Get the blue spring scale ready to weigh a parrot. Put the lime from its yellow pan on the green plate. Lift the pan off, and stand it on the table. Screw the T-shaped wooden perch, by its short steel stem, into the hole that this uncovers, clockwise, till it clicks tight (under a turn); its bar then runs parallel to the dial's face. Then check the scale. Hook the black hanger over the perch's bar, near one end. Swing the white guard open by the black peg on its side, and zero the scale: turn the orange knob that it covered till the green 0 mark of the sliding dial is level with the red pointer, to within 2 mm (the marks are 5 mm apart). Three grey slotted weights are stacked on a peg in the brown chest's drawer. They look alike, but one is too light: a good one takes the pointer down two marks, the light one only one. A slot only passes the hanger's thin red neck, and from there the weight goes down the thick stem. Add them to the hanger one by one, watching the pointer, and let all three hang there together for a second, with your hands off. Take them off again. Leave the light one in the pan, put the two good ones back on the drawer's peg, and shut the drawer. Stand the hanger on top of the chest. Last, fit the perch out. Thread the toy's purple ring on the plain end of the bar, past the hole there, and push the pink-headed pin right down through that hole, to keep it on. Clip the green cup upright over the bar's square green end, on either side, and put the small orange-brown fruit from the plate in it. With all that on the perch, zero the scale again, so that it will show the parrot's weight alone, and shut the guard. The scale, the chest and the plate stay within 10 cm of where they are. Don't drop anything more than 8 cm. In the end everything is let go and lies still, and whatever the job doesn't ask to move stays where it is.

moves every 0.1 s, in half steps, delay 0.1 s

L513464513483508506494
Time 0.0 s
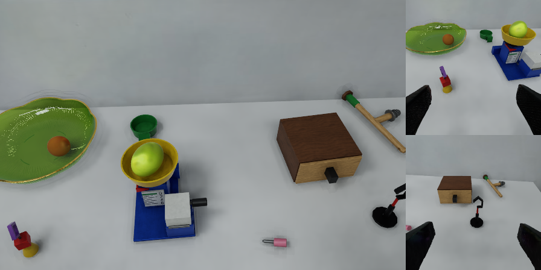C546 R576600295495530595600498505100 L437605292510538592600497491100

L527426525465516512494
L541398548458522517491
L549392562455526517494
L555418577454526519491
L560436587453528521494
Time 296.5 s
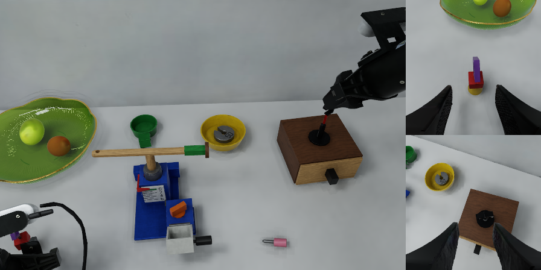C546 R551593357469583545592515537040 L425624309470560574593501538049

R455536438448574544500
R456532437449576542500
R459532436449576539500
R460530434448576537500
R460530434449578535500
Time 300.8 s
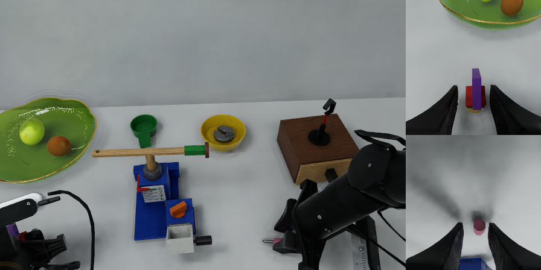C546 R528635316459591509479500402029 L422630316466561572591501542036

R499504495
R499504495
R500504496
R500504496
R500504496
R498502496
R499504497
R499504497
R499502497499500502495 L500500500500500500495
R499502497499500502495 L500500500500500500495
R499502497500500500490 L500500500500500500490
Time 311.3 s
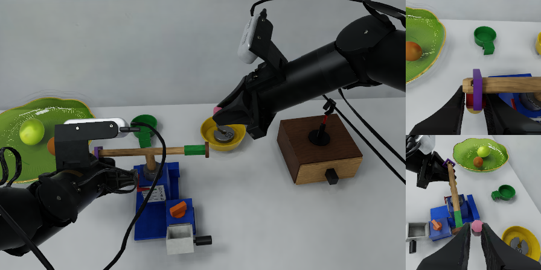C546 R501591348423561519523498597012 L455614342501562578600496501020

L511504504
L512504503
L514504504
L511502504
L511502504
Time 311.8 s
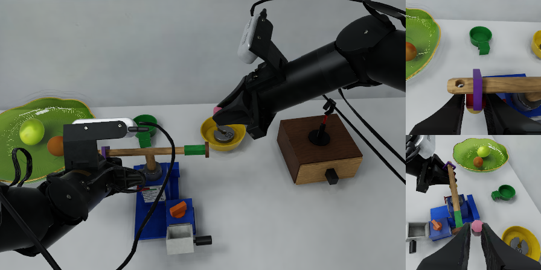C546 R501591348423561519523498597012 L458614342501562578600496501020

L512502503
L511504504
L505504503
L501504503
L498504503
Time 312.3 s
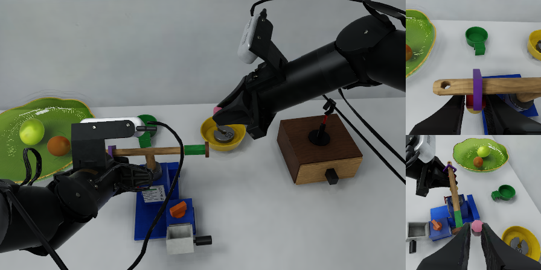C546 R501591348423561519523498597012 L460614342501562579600496501020

L498504503
L498504503
L498504503
L498504503
L498504503
L498504503
L498502503
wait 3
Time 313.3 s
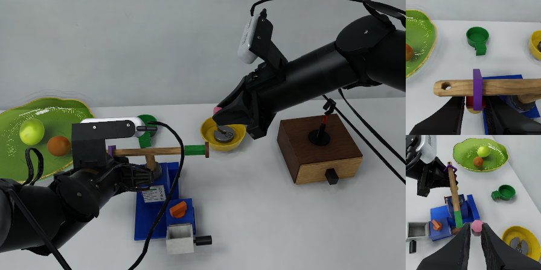C546 R501591348423561519523498597012 L460614343501562579600497502020

hold
L500508500
L500512500
L500510500
L501506498
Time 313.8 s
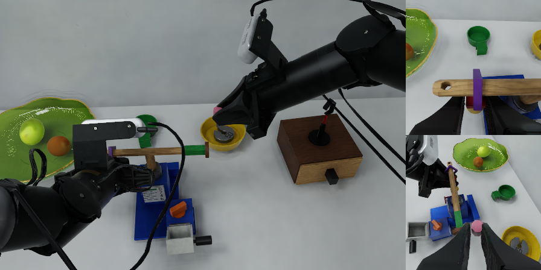C546 R501591348423561519523498597012 L460615343500562579600497503020

L501504498499502502514
L501504498499502502514
L501504498499504502509
L501504498
L501504498
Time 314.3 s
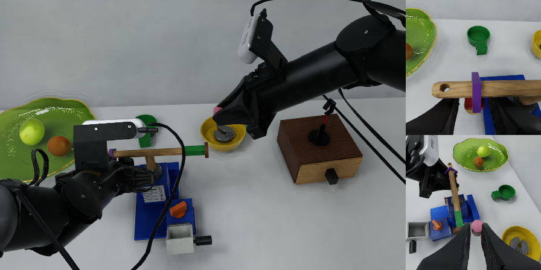C546 R501591348423561519523498597012 L460616343500562579600497502033

L499504497
L497492473
L496480451
L482476440503510499500
L466478440505516499500
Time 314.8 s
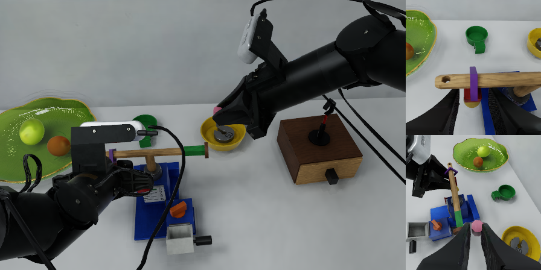C546 R501591348423561519523498597012 L460613339501561579600498501033

L454488452511524497500
L452494467514526499500
L466500475511524497500
L466500475511526497500
L456496476515528498500
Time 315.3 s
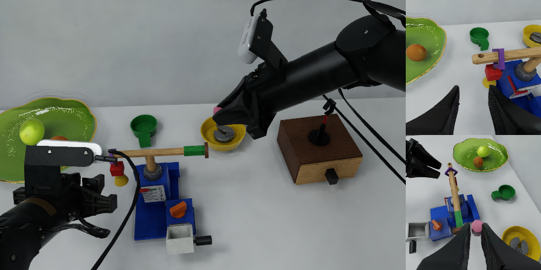C546 R501591348423561519523498597012 L451611332512555583599498487033

L448496474520530498505
L453496470521534496505
R489500498500502500500 L456498469521534496500
R479500497499504502500 L455500466521534496500
R450498491499510502500 L476502474514524497500
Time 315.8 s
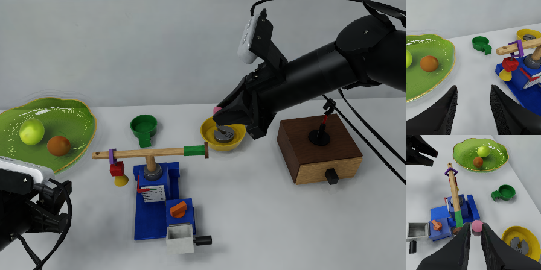C546 R501591347423561519523499597012 L438609329527542587595500470037

R426496488500514500500 L496502479507514497500
R409494485500516500500 L507504488501508498500
R434492489501512498500 L503508490
R436494490503512499500 L503510490
R433498495503514499500 L502508492
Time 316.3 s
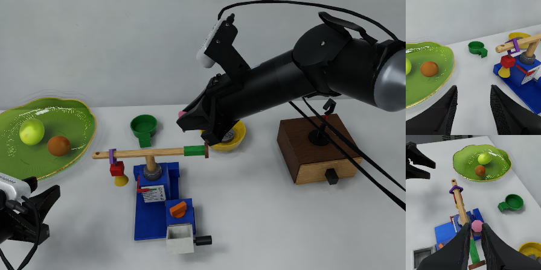C546 R487590344424561524530501595012 L436609327535536586593501462037

R418498493503516499500 L502508492
R437498493503512499500 L502508492
R437498493503514499500 L502508492
R431496494503514499500 L502508492
R419494491503518499500 L502508492
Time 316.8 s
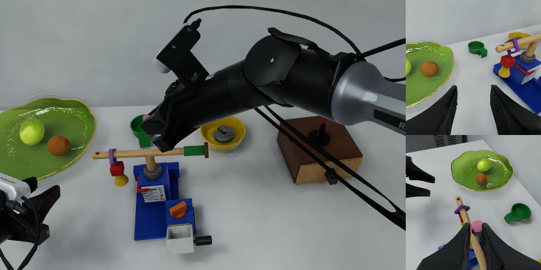C546 R474589342426560530538501592012 L436609327535536586592501462037

R439496494504512500500 L502506492
R445498495504510500500 L502506492
R449498500504508500500 L502506492
R449498500504508500500 L502506492
R454498499506506501500 L501506494
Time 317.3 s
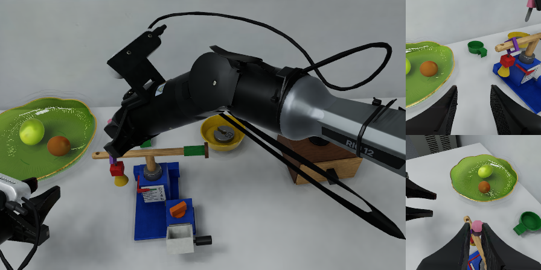C546 R461590341429561535545502589012 L436609327535536586592501462037

R462498498506504501500 L501506494
R474496501506502501500 L501506494
R481500500506500501500 L501506494
R486504501506500501500 L503506495
R486508501506500501500 L503506495
